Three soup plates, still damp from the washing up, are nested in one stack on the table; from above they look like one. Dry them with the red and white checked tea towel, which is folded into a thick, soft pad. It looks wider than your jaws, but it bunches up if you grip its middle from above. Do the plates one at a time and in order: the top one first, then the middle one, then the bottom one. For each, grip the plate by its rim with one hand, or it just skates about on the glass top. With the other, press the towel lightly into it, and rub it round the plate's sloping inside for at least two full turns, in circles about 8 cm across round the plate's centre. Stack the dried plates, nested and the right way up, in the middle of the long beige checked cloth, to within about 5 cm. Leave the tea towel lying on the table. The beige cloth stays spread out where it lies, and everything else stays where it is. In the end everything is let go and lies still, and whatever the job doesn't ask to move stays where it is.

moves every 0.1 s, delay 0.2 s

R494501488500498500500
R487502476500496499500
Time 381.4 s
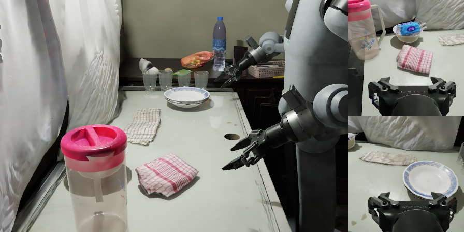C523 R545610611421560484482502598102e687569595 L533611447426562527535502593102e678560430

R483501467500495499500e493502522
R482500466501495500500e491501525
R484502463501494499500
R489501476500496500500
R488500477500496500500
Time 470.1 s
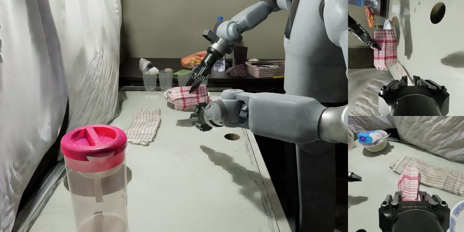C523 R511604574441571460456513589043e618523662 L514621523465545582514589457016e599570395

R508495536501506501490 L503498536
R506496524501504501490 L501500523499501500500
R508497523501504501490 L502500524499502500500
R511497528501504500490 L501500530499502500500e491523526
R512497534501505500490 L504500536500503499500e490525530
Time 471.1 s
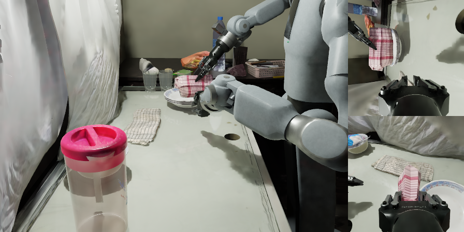C523 R520600602435570470469512594043e644514658 L517620553471547583511588454016e588588416

R509500524501504501490 L500502523499502500500
R514500528500504500490 L501502530
R517501535501505499490 L503500536499502500500
R511501525501503500490 L503502523
R512502523500503500490e510486493 L501503522500502499500
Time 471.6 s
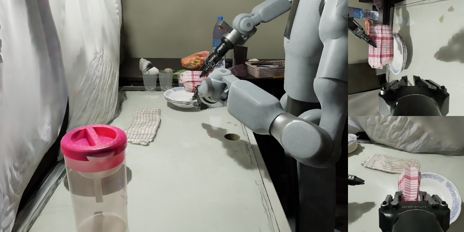C523 R526599617433570476476510597043e654507653 L518621568475548584509587452016e582594429

R515502529500504500490e511483490 L501505529499502499500
R517501535502505500490 L502503535499503500500
R512501524501504500490 L502503523
R511501520500503500490 L499508517
R510501519500503500490 L499510518499501500500
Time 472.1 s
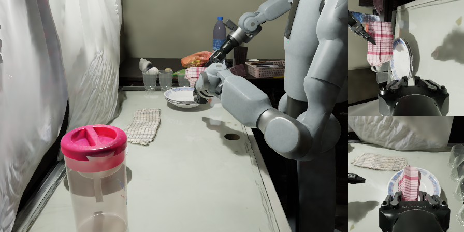C523 R532599630431570481482509598043e660501649 L519621582479548585507587452016e577597442

R510502521501504500490 L500508518499502499500
R509502515 L498508513
R508502512500502499490 L499507510
R505502508 L500505507e490495501
R504502506 L499504505500501500500e487494498
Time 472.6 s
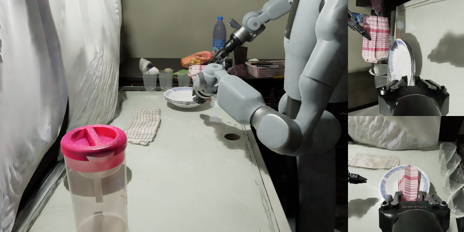C523 R536598638430570484486508599043e663499646 L519625590480550584507587451016e574597448

R504502506 L498505503
R504501507501501500490e499493499 L499507503
R504501505e499493499 L500505504
R504501505 L499504504499501500500e491495500
R503501505500501500490 L499504504e489494500
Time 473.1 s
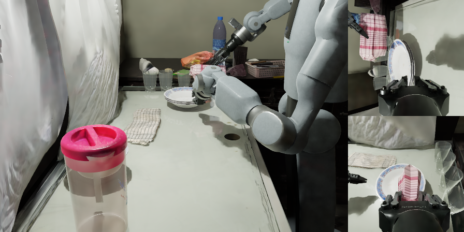C523 R538599641430570486488508599043e664497645 L519627592481550585507587451016e571596449

R502501505 L498504502
R502501502 L499504500
R502501501
hold
hold
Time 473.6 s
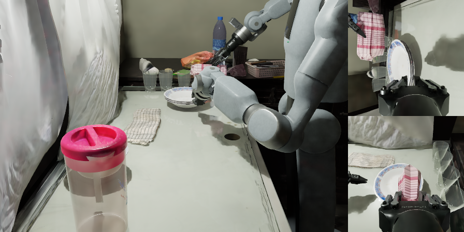C523 R538598643430570486488508599043e664497645 L519628593482550584506586450016e568595450

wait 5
L500502504
L500504509
L500505511
L498506510e491496505
L498505508e489494503
L498504507
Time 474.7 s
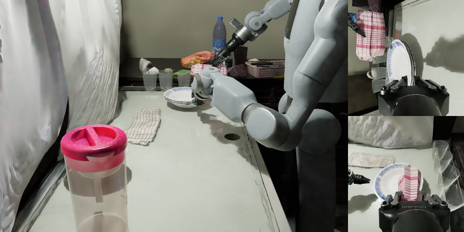C523 R539599643430570486488508599043e664497645 L518629597482550585507586450016e567595452

R487503492 L500503507
R474506485 L499502507
R477503483 L499502504
R477502483 L499503505e490494500
R471504483 L499503506e489493501
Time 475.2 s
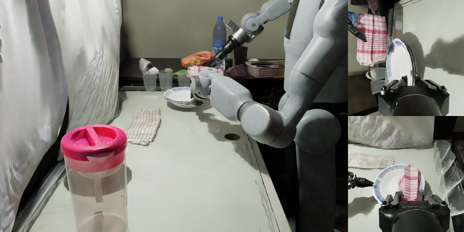C523 R532601639430570486489508599043e659500649 L517631600482550584507586450016e564593454

R467503477 L498504505
R479501485 L499503503
R483502488 L500503506
R482504490 L499504508e492495504
R482504488 L499504508e490494504
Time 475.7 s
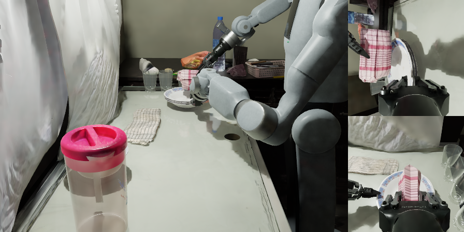C523 R522603633430570487489508599042e650507655 L517632603482550584507586450016e561592456

R485503491 L499504506
R488502493 L500503504
R490501494 L501503501500500500484
R492501495 L500504499500500500484
R493501496 L501503499500500500492e492494496
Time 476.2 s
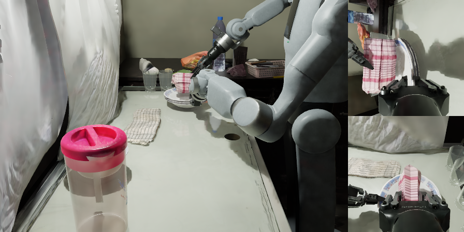C523 R515606629430570486489508599042e644510658 L516633606482550584507586450008e559590458

R493501496 L501503499e491493496
R493501496
R493501496 L501501499
R495500497 L500501499
R497499498 L500502499
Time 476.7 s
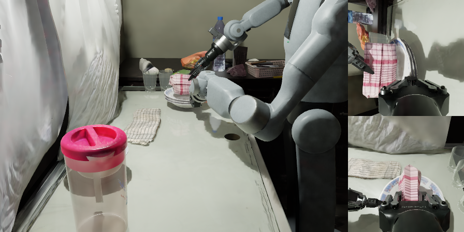C523 R513607627430570486489508599042e641512659 L517634605482550584507586450003e556589457

R498499499 L501503498e494495497
R498499499 L501502498e494495497
R498498498 L500502498
R499499499 L501502499
L501502499
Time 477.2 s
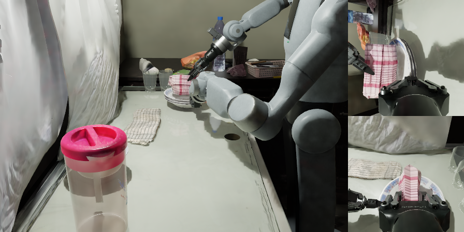C523 R512607627430570486489508599042e641512659 L516635605482550585507587451003e555588456

L501502499
L501502499
L501502499
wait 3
R500502499
R500504499
R501507500
R502506501
R502506503
R501507504
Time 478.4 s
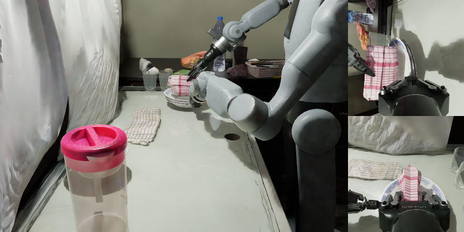C523 R512608626430570486488508599042e640513659 L517635605482550585507587450003e555588456

R502508505
R502506504
R501506505
R501506505
R502506506
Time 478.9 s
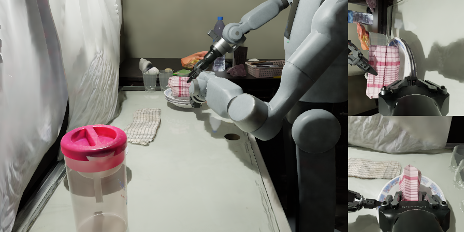C523 R512610628430570486488508599042e639513659 L517635605482550585507587450003e555588456

R502506506
R501505506
R501505506
R501505507
R502505507
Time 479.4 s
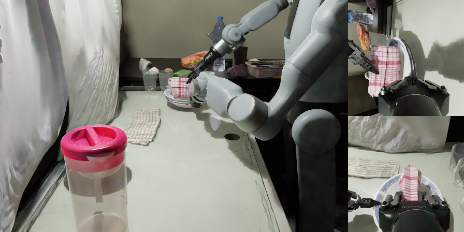C523 R511611630430570486488508599042e638513659 L517635605482550585507587450003e555588456

R502505506
R501506506
R501506507
R502505506
R502505506
